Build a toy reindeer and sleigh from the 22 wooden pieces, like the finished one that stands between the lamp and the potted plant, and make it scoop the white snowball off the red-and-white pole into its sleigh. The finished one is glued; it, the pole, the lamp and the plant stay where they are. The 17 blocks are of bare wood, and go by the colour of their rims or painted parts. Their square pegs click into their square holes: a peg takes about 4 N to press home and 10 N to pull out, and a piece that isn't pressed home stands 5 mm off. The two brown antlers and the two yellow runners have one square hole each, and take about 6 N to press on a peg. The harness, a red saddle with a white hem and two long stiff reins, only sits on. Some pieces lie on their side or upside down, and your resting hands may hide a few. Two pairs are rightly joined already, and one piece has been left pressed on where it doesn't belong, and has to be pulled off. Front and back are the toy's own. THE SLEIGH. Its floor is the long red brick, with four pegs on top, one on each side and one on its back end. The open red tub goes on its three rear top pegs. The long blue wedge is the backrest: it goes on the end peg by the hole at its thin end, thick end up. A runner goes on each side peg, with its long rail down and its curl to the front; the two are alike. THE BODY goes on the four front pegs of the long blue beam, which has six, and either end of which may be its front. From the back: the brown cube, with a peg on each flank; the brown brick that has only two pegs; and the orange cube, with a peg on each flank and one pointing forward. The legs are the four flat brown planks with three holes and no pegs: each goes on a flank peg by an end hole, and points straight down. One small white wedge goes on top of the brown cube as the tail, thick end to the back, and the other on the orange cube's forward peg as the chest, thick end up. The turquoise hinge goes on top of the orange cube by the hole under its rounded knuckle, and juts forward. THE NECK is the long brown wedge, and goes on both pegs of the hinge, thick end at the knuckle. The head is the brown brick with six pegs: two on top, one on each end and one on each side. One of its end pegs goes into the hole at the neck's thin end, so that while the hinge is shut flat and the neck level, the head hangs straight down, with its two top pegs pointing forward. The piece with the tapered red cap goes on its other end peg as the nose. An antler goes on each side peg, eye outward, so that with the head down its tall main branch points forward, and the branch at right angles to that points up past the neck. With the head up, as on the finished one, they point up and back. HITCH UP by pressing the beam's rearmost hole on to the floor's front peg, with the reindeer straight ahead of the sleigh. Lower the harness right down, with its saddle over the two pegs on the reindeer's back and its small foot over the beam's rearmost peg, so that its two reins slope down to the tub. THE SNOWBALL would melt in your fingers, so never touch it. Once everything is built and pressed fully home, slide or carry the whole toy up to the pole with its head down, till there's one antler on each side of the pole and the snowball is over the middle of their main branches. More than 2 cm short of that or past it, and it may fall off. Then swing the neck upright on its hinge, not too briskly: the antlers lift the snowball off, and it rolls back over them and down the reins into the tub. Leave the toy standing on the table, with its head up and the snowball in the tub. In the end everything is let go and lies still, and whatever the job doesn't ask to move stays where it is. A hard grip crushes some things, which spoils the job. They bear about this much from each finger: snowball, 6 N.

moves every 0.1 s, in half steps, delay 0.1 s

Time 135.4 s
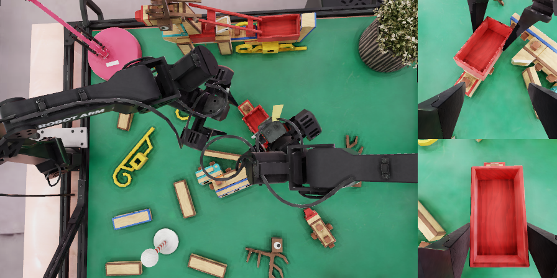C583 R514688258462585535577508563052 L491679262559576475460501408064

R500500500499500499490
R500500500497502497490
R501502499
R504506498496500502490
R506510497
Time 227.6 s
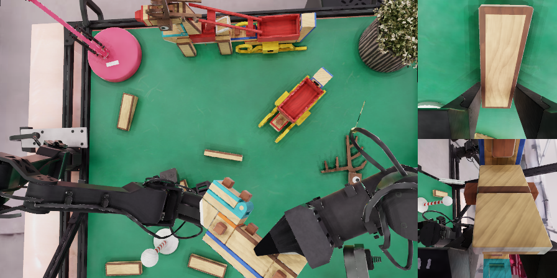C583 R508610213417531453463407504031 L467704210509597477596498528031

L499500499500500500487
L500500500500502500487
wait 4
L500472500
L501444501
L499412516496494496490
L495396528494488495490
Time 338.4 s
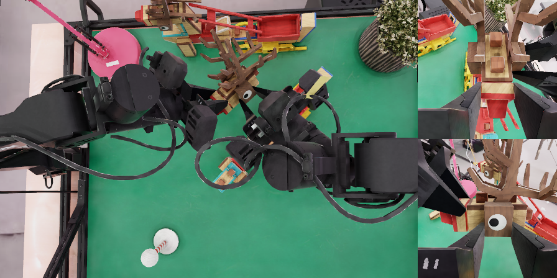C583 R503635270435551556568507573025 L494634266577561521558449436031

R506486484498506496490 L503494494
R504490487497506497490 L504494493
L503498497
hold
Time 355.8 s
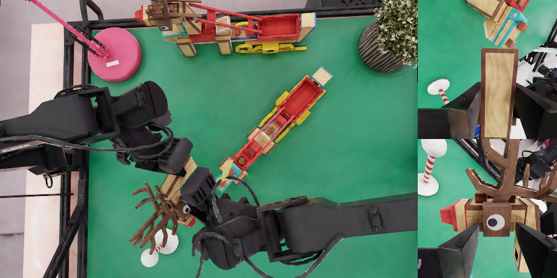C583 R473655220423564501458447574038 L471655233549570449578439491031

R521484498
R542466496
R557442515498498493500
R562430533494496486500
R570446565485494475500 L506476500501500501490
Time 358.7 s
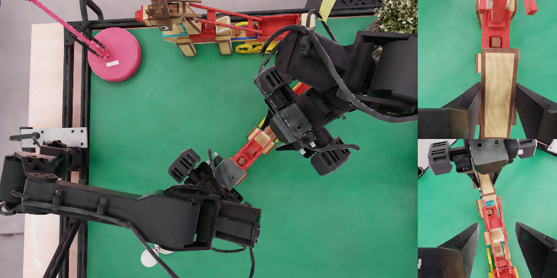C583 R513638252452577457440507580038 L492667228519596520571500430031

hold
L500502497
L499506499
L500508500
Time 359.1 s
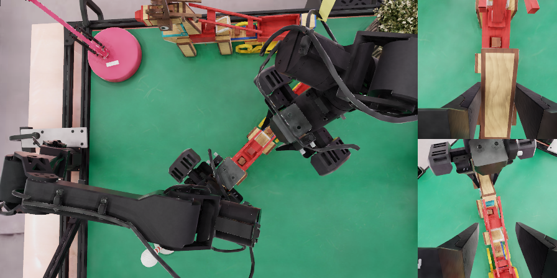C583 R513638252452577457440507580038 L492668228519596520571501430031

L500508500
L500506500
L501508501
L500508500
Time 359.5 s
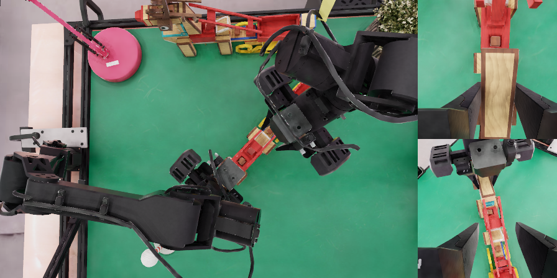C583 R513638252452577457440507580038 L492669228519596520571500430031

L500510500
L499510501
L496510499500500503490
L499512499
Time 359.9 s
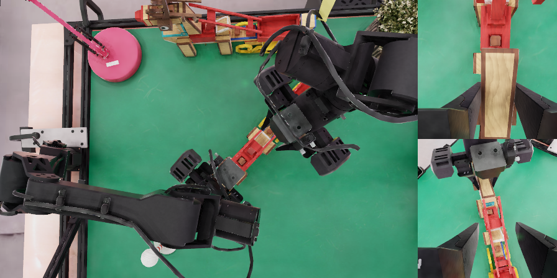C583 R513638252452577457440507580038 L492670228520596520571500430031

L499512501
L497514500
L497516497499500504490
L496516499
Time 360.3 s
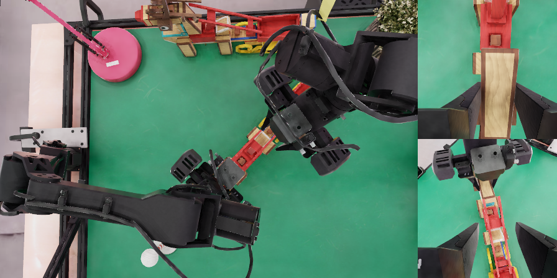C583 R513638252452577457440507580038 L492671228519596520571500430031

L497514500
L496518499500500506490
L500500500500500500490
L500500500
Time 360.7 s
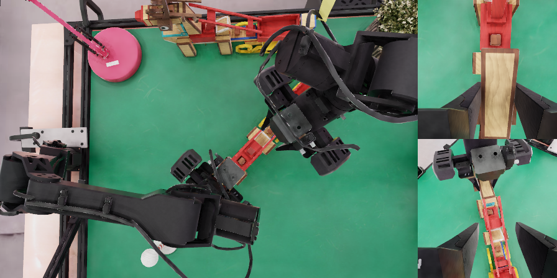C583 R513638252452577457440507580038 L492671228519596520571500430031

L499504499
hold
L500496500
L503490503503500497490
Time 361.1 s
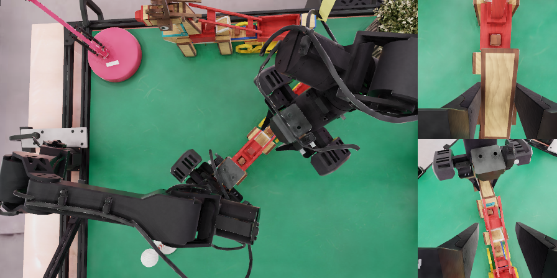C583 R513638252452577457440507580038 L492671228519596520571500430031

L503492503
hold
hold
hold
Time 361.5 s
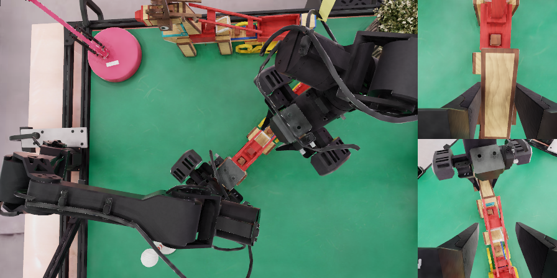C583 R513638252452577457440507580038 L492671228519596520571500429031

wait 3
L493500490
L487500482
L476502473
L472504468
L468504464
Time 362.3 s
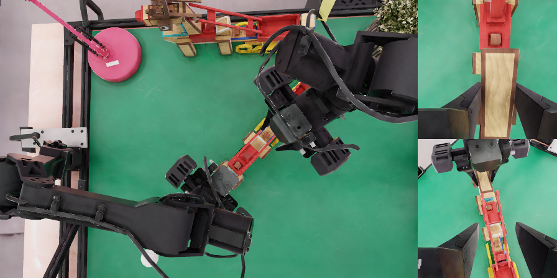C583 R513638252452577457440507580038 L489671225520596520571500429031

L466502463
L465502464
L466502466497500500490
L466504466
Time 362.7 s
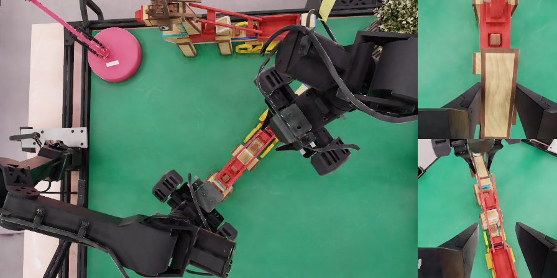C583 R513638252452577457440507580038 L482671217520596520571500429031

L468502464
L468502464
L472502468
L479502478
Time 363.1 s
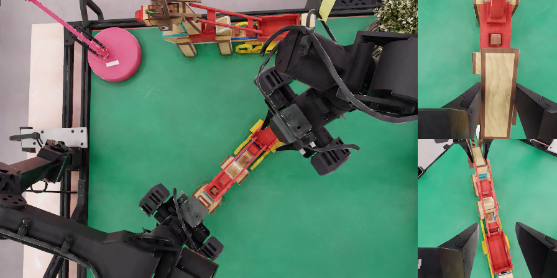C583 R513638252452577457440507580038 L475671211520596520570500429031

L484502482
L484502485
L485502486
L488502489
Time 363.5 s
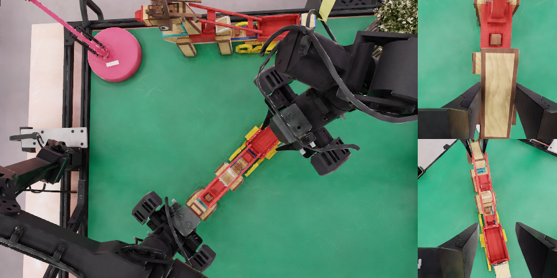C583 R513638252452577457440507580038 L472671207521596520570500429031

L491502489
L491502492
L491502492
L493502493
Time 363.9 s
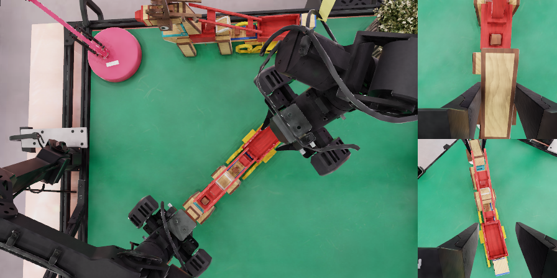C583 R513638252452577457440507580038 L471671205521596520571500429031

L494500495
L497502500
hold
hold
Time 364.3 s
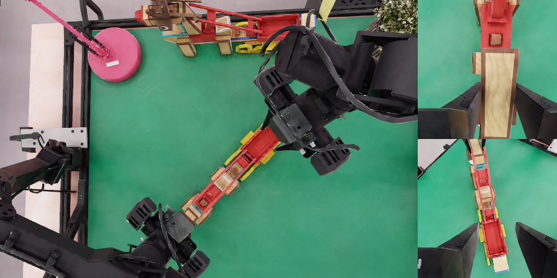C583 R513638252452577457440507580038 L470671205521596520571500429031

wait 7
L500500500500500500514
L500500500500500500514
L500500500500500500511
hold
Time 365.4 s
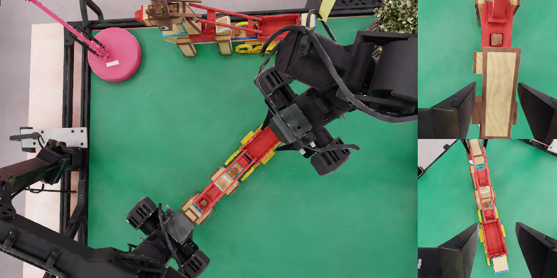C583 R513638252452577457440507580038 L470671205521596520571499429043

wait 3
R518484501504504496500 L496472496499502501500
R534468502508508491500 L488446492
R537494469521520484462 L486456506485524505500
R529530434530528479462 L488482524472544507500
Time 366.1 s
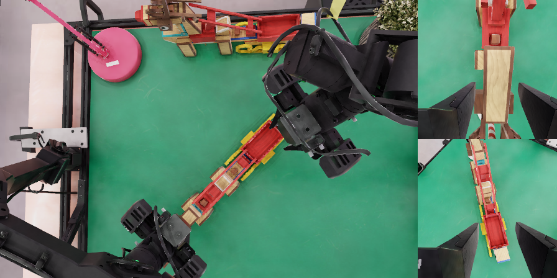C583 R517635251454581463443506582031 L468665204520596518569499428043

R517556412536538490475 L491500536465558500500
R512558410537542504495 L490504534464562491500
R490550408531544526500 L490506534468562479506
R468538411524546542500 L491504533472562471506
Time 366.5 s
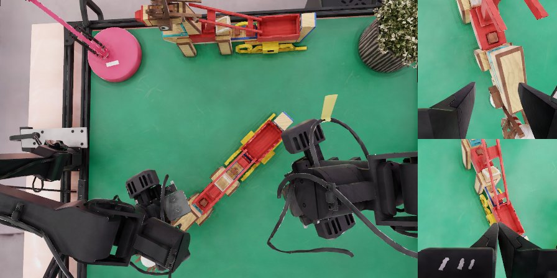C583 R520645233452588496465485592000 L465663211523596486537478409044

R440526412512544555500 L490502529479560461500
R422518411504542561500 L490500529483556454500
R409522418498538558500 L490502526490554449500
R404524421492534555500 L491504524494552445500
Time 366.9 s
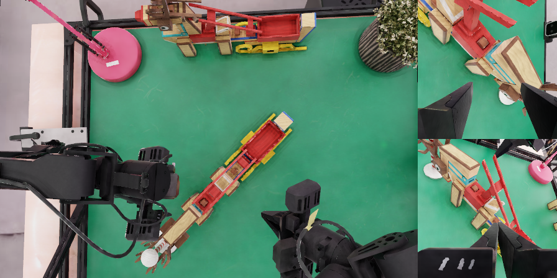C583 R508651215426564521501470595000 L461663217537584460490461408049

R403540434489532553500 L491510524499546442500
R404550438486532550500 L490512523503542440500
R419572446486532547500 L488522524511538439500
R430588452485530546500 L488530524513536436500
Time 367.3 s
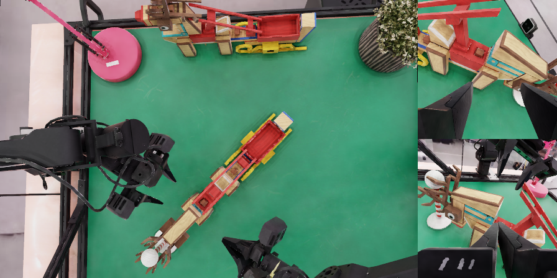C583 R490661201414537535531482593000 L458666223552566446449473418049

R455606463486526539500 L489562517514530444500
R474614473486520533500 L492586514513522457500
R474600498491512519500 L496602502508510477500
R467584515497504506500 L501600490503504491500
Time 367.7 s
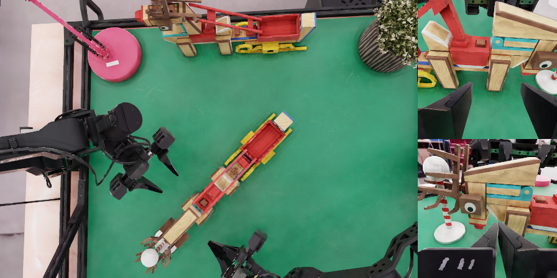C583 R481683195414519547548500588000 L456681226562550439430501429049

R459548527 L506580479
R456524530 L512560476
R474506517 L516538474
R492502506 L517526475
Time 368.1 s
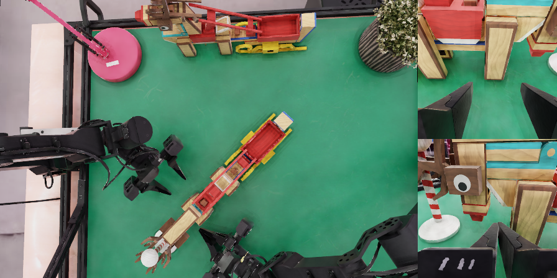C583 R474693200414519548549501587000 L458695222562549439429503430049

L511514485
L504506496
hold
hold
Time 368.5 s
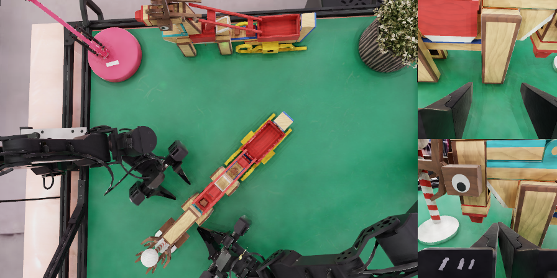C583 R473693200414519547548501587000 L460698220562549439429502430049

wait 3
L511508491501498499500
L522516482
L528518479
L528518479
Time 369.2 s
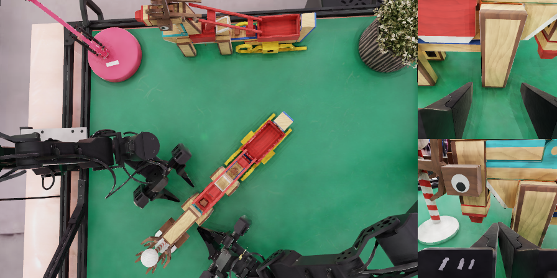C583 R473693200414519548549501587000 L462700218563549440429503429049

L521514481
L516512485
L510508493
L506504497
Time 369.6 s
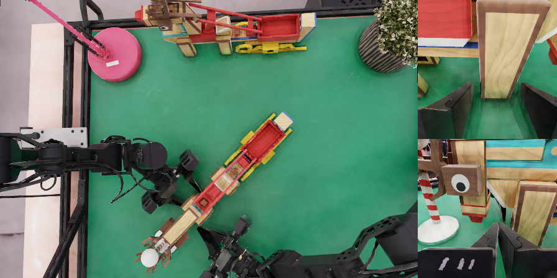C583 R473693200414519548549501587000 L466703214563550440429503429049

L503502500500500500468
L503500500500500497468
L501500499500500497479
L500500500500500500487
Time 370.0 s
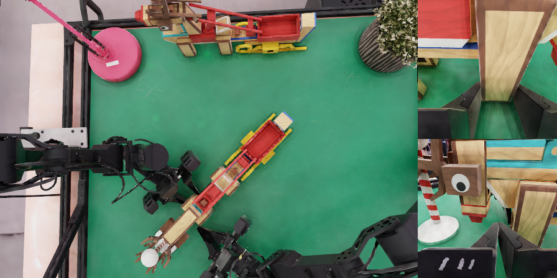C583 R473693200414519548549501587000 L466704214563549440429504429031

L500500500501500501487
L501500501500500500487
hold
hold
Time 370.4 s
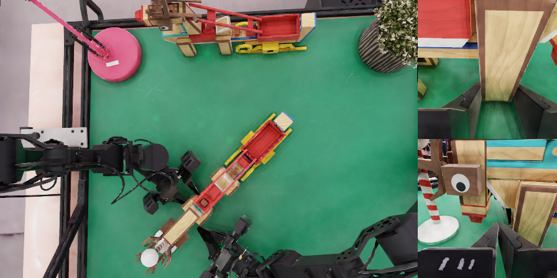C583 R473693200414519548549501587000 L466704214563549440429503429031

hold
hold
R493502504500500503500
R483504512
R476504514
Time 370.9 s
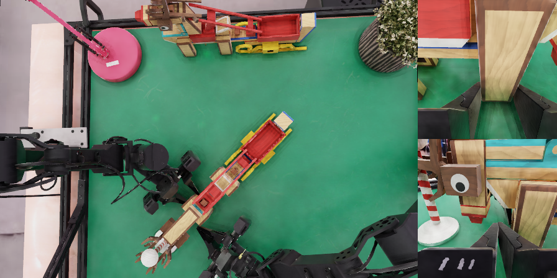C583 R473693201414518548549502587000 L466704214563549440429503429031

R475504515
R477504516
R479502513
R485500508
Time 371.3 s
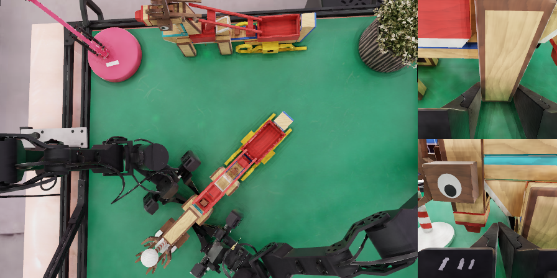C583 R468694204414518548549502587000 L466704214563549440429503429031

R489502506
R493498499
R494494495
R493490493
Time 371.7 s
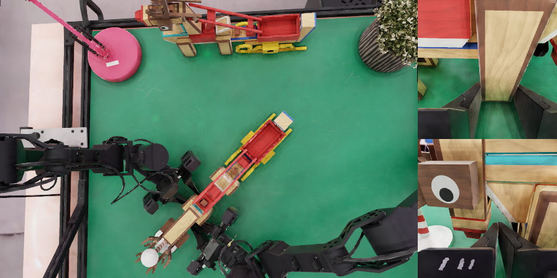C583 R466694205414518548549502587000 L466704214563549440429503429031

R493490490
R493488490
R494488492
R494486492
